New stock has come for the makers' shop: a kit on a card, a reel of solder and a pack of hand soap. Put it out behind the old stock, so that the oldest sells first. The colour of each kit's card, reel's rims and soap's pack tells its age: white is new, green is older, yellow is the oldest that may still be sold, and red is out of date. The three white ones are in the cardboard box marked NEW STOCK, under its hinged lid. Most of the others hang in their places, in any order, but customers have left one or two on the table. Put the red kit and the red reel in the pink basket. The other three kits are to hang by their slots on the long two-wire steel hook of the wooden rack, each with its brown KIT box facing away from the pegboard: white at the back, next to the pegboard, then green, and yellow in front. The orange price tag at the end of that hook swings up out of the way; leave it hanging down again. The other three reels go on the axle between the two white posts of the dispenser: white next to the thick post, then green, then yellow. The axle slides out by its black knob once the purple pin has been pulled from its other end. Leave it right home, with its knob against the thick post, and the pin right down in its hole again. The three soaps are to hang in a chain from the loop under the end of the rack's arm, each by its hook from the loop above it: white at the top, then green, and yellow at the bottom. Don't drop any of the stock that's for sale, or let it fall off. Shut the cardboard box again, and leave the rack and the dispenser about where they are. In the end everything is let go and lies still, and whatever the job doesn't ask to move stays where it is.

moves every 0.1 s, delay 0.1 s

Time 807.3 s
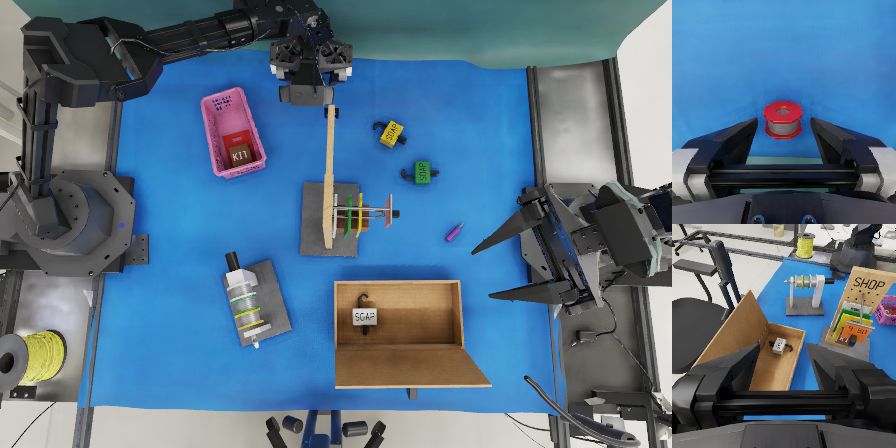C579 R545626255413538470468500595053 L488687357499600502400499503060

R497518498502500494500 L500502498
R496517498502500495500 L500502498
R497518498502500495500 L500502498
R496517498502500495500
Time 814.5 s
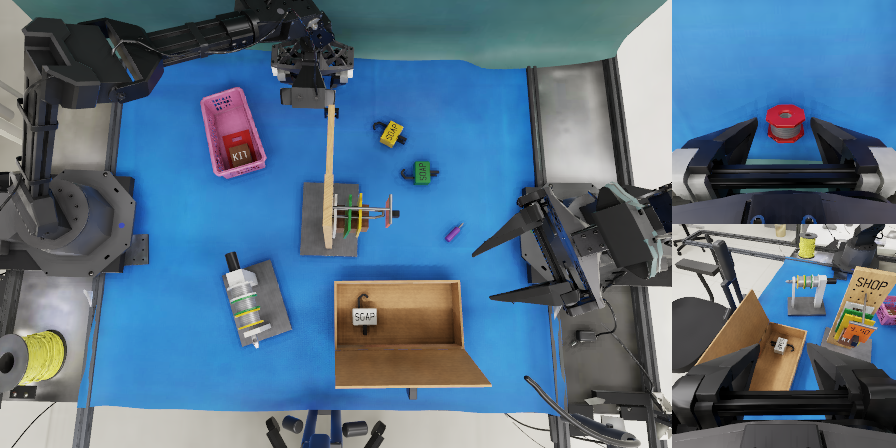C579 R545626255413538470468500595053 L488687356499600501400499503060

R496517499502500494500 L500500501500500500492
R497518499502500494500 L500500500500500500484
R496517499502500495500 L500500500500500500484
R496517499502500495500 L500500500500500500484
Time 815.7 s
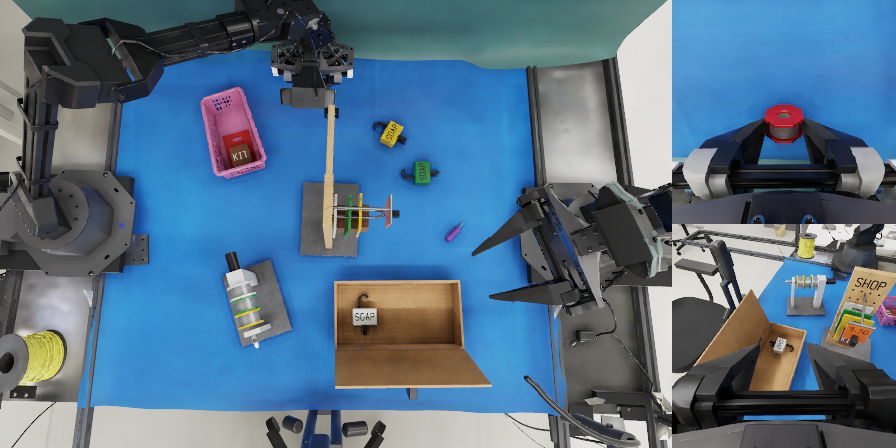C579 R545626255413539470467500595053 L488687356499600501400499503037

R496518499502500494500
R496517498502500495500
R497518498502500494500
R497517499502500495500
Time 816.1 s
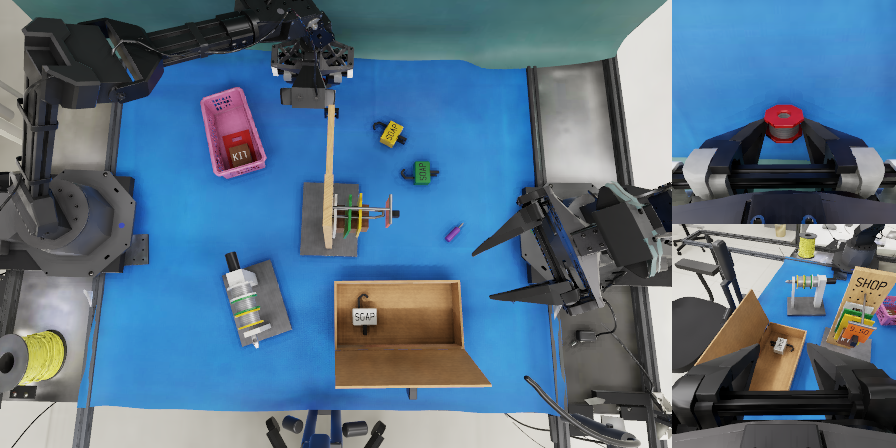C579 R545626255413538470468500595053 L488687356499600501400499503037

R496518499502500495500
R497518498502500495500
R497517498503500495500
R497518498503500494500
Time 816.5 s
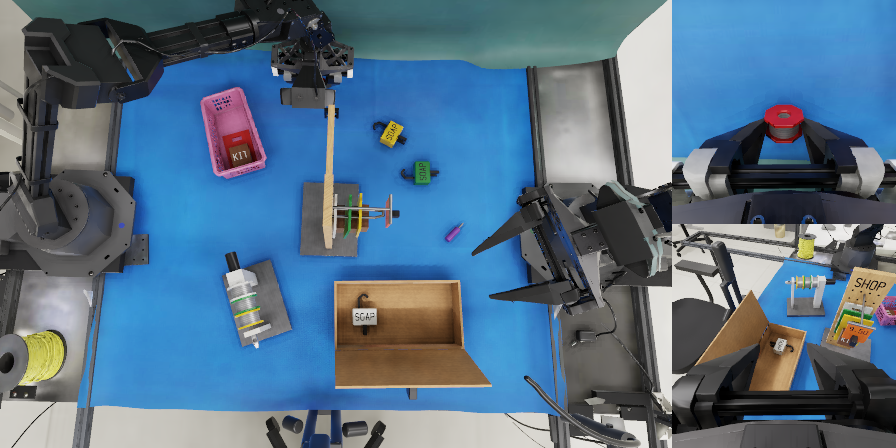C579 R545626255412538471469500595053 L488687356499600501400499503037

R497518497502499494500
R497518498502499494500
R497518498502500495500
R496518499502500495500
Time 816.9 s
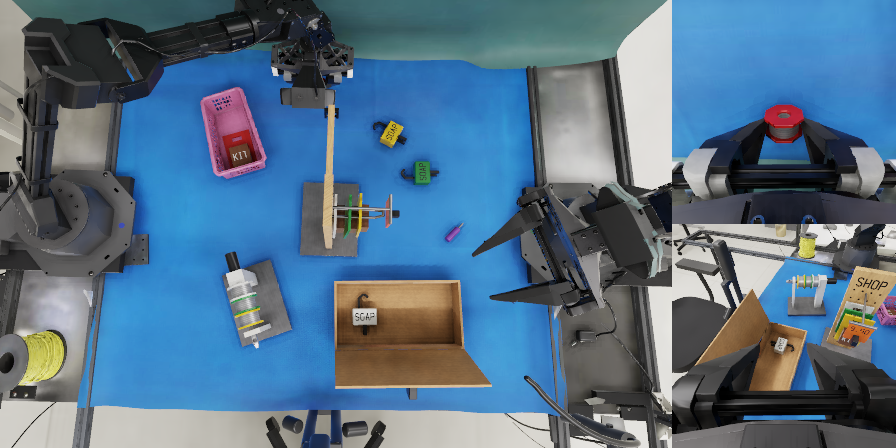C579 R545626255413539470468500595053 L488687356499600501400499503037

R496518498503500495500
R496518498502500494500
R497518498502500494500
R497518497502499494500
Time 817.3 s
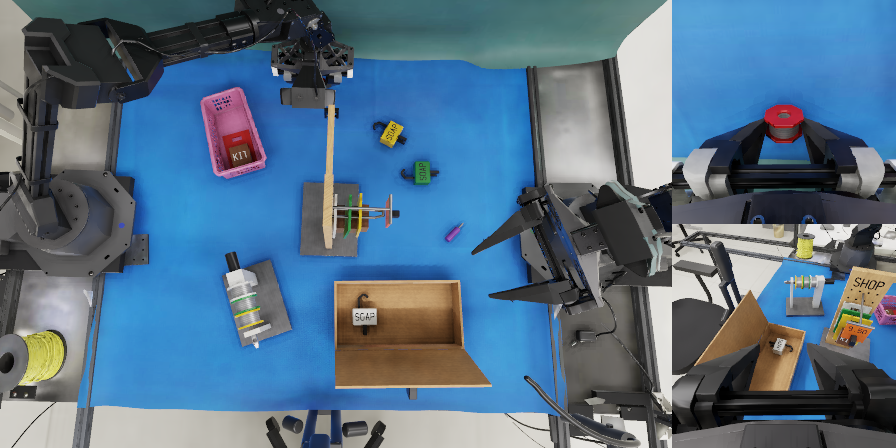C579 R545626255412538471469501595053 L488687356499600501400499503037

R497517498503499495500
R497518498503499495500
R496518498503500494500
R496517499502500495500
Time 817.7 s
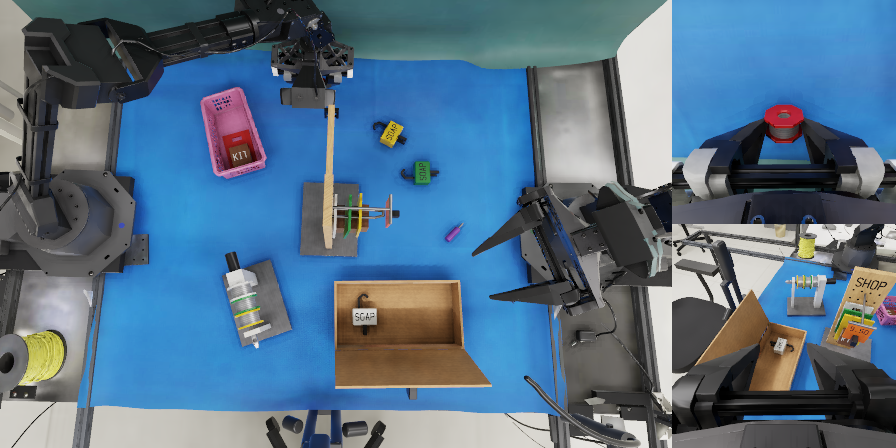C579 R545626255413538470468500595053 L488687356499600501400499503037

R496517498502500495500
R497517498502500495500
R497519498503500494500
R497518498503499494500
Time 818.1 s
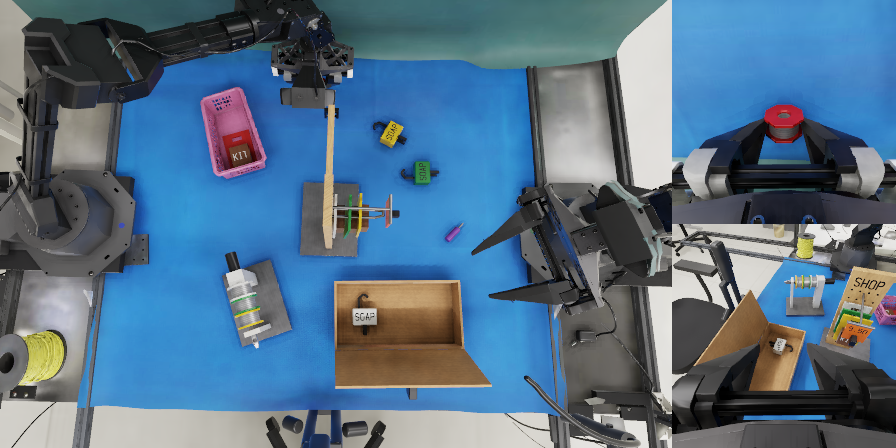C579 R545626255412538471469500595053 L488687356499600501400499503037

R497518497502499494500
R497517498502500495500
R496518499502500495500
R496517498502500495500
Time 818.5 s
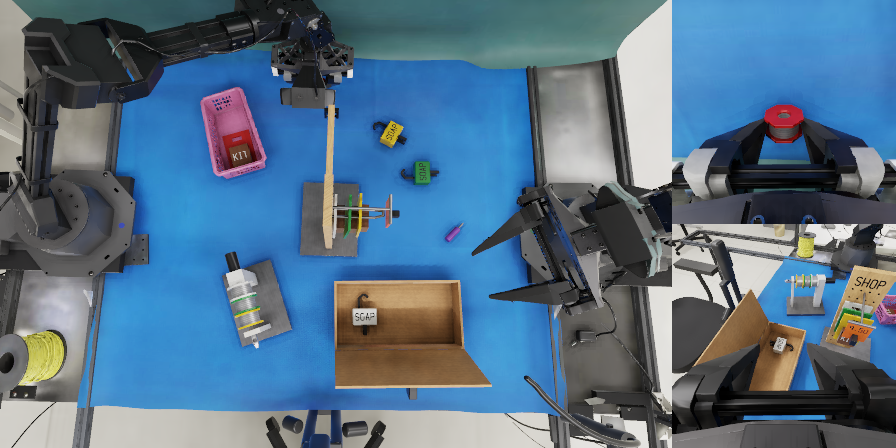C579 R545626255413538471468500595053 L488687356499600501400499503037

R497517498502500495500
R497518498502500494500
R497517498502499495500
R497517497502499494500
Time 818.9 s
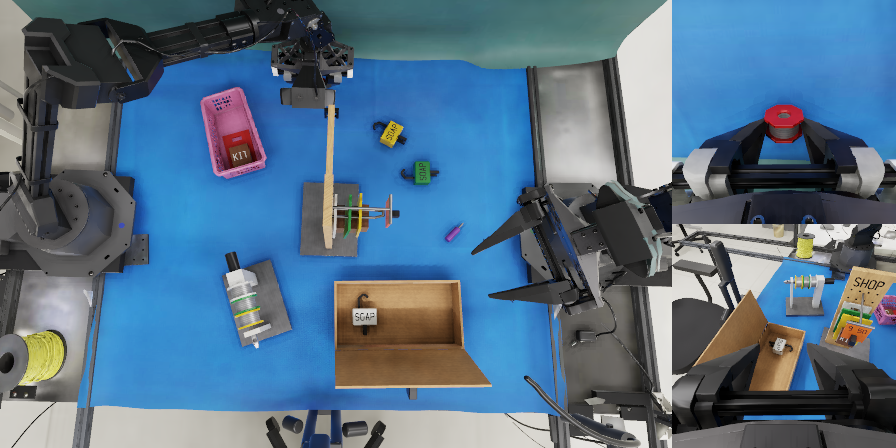C579 R545626255413538470468500595053 L488687356499600501400499503037

R497517498502500494500
R497518499502500494500
R496518499503500495500
R496517498502500495500
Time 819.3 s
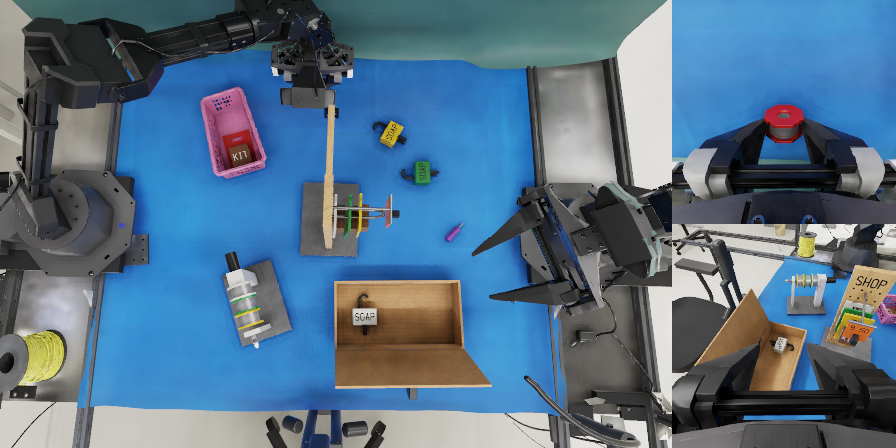C579 R546626255413539470468500595053 L488687356499600501400499503037

R496517498502500495500
R497517498502500495500
R496517499502500495500
R497517498502499495500
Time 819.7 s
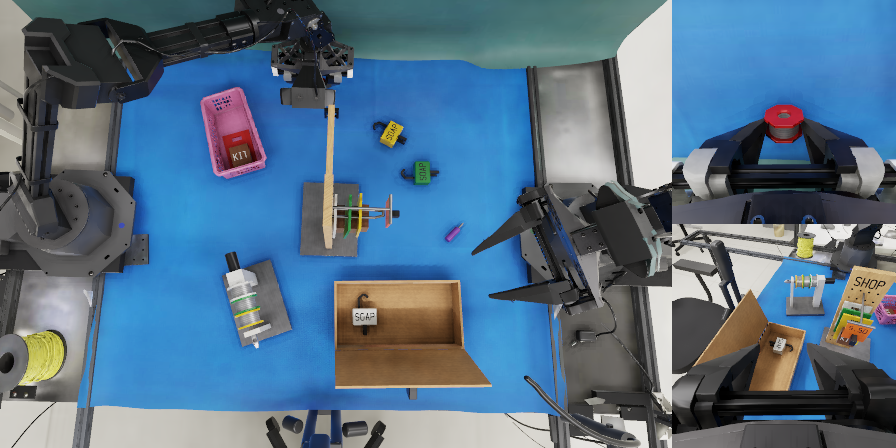C579 R545626255412538471468501595053 L488687356499600501400499503037

R497517498502499495500 L496486497500497500490
R496517499502500494500 L491473495500494500490
R496517499502501495500 L479468491499487500490
R497518499503500495500 L472468489500482499490
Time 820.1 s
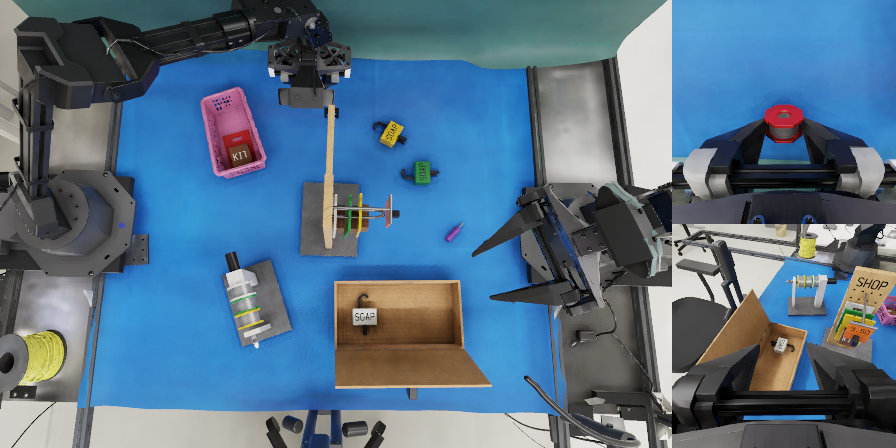C579 R545626255413539470468501595053 L485683353497600500400497497037

R497518498503500495500 L477478493500486499490
R497517498503499495500 L476479493501486498490
R497517497502499495500 L472478490501483497490
R497517498502499494500 L475478491501485497490
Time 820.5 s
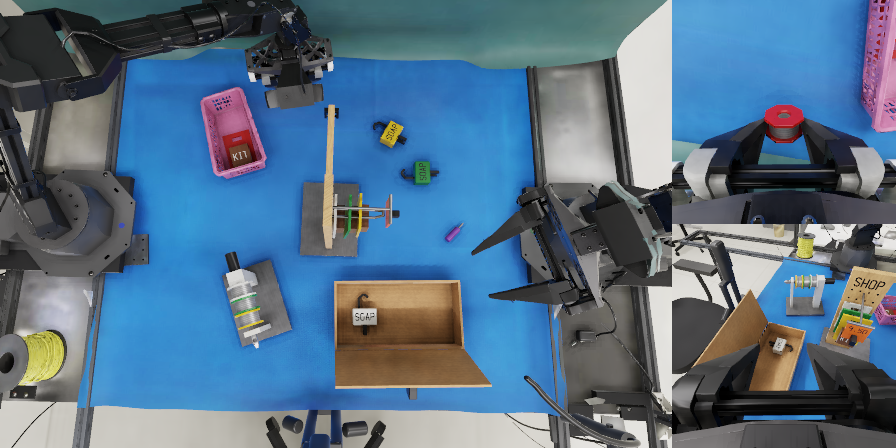C579 R545626255413538470468500595053 L475678349497600499402497478037

R497517498502500494500 L474477491501486497490
R496518499502501494500 L471476489501485497490
R496517498502500495500 L470475488501485497490
R497517498503499495500 L467478488501484497490
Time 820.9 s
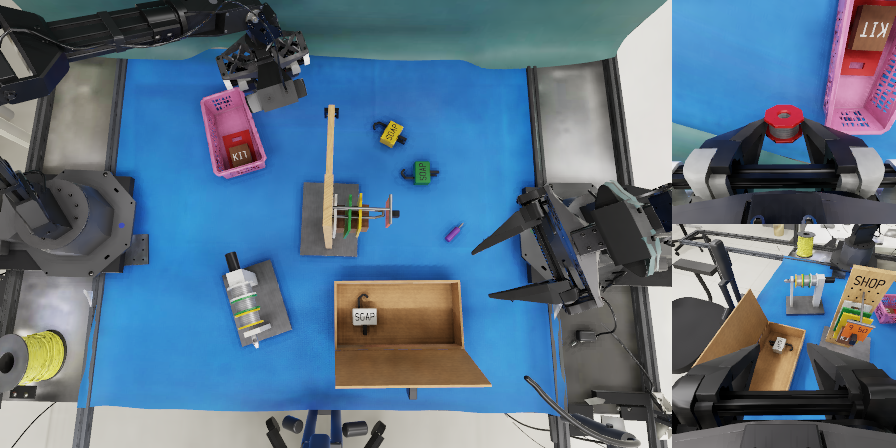C579 R545626255413539471469501595053 L465670345500600500407500462037

R497517497502499495500 L466484488501485498490
R497518498502499495500 L468488490500486499490
R497518498502500495500 L477491493500489500490
R496517499502500495500 L482497494500490500490
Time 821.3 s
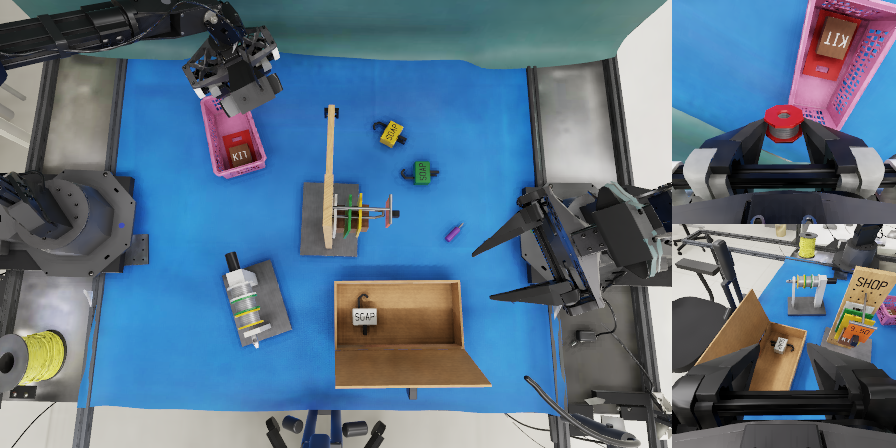C579 R545626255413538470468500595053 L455666342501600500414501448037

R497517498502500495500 L484503494499492501490
R497518498503500494500 L485504496499492501490
R497517498503500495500 L488504497499493500490
R497517497503499495500 L491503498500494500490
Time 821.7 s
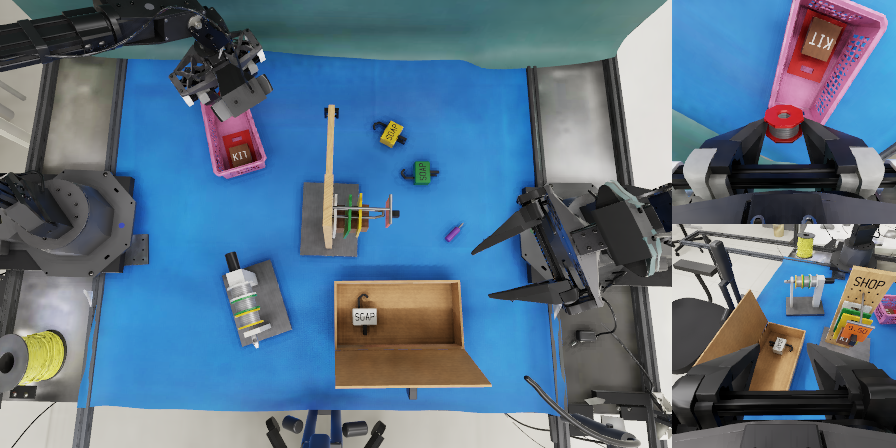C579 R545626255412539471469500595053 L450667339499600499419499442037

R497518497502499495500 L492502498500495500490
R497517497502499495500 L492502498500495500490
R497517498502499495500 L492502498500495500490
R497517499502500495500 L492502499500495500490
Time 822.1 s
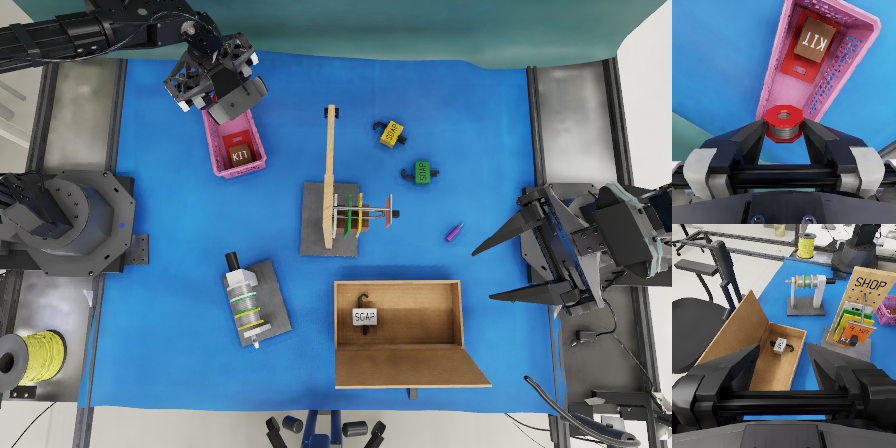C579 R545626255413538470467500595053 L448668338499600499422498438037

R496517499502500494500 L494502500499496500490
R496517499502500495500 L497501501
R496518499502500495500 L499500502
R496518499502500494500 L499500502
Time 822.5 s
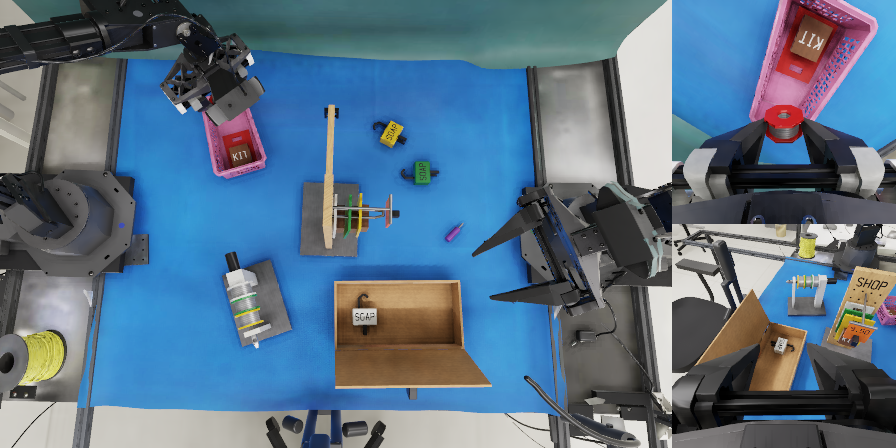C579 R545626255413538470468501595053 L446669338499600498423498436037

R497518499503500494500
R496518500503501494500
R496519499503500494500
R496518498503500495500
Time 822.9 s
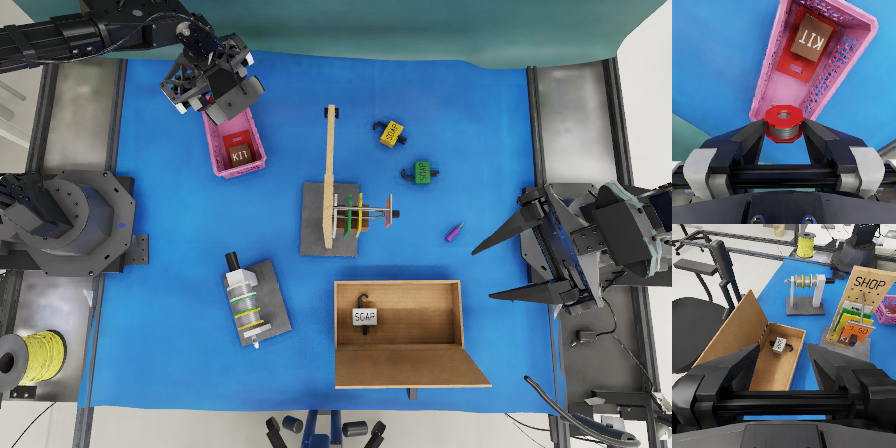C579 R545626255413539471468500595053 L446669338499600498423498436037

R497517497502499495500
R497517497502499495500
R497518497502499494500
R497517498502500495500
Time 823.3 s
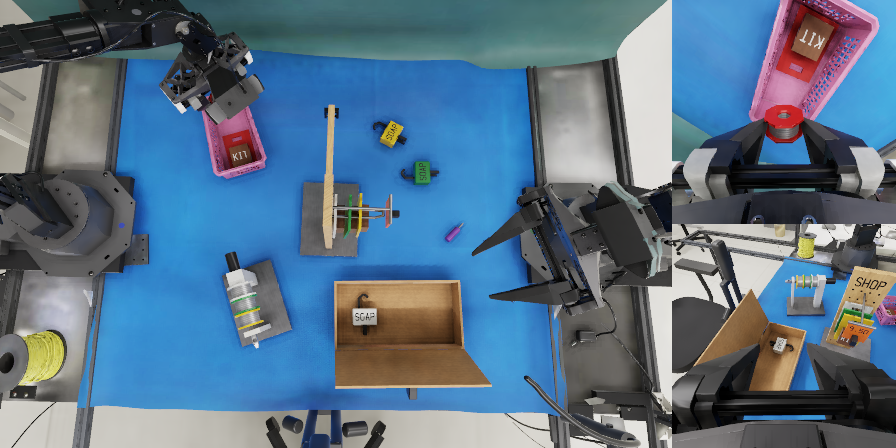C579 R545626255413539470468500595053 L446669338499600498424498435037

R496517499502500495500
R496518498502500494500
R497517498502500495500
R497518498503500494500
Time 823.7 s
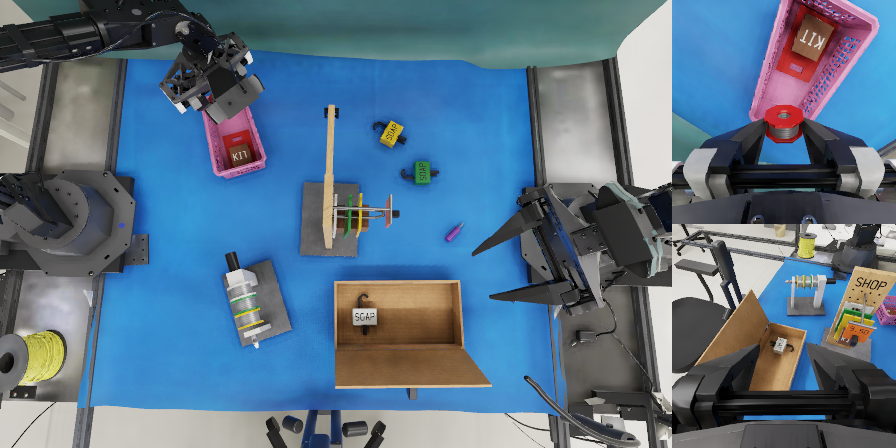C579 R545626255412538471468500595053 L446669338499600498424498435037

R497517498503500495500
R497518497502499495500
R497517497502499495500
R497517498502499495500
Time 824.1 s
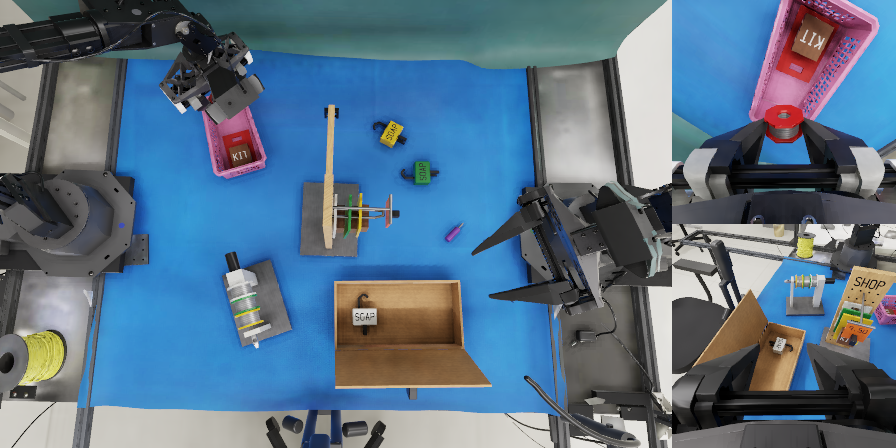C579 R545626255413538470468500595053 L446669338499600498424498435037

R497517498502500494500
R497518499502500494500
R496517499502500495500
R496517499502500495500
